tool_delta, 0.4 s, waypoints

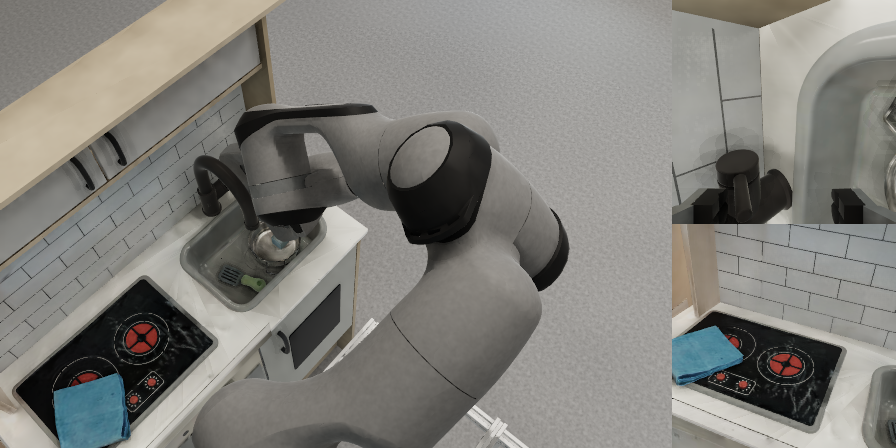R -174 950 632, -73 63 27, 50 75 -43, 58. Camera 1052, 0 86 52, 100 0 0

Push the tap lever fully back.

R501481498500498498499
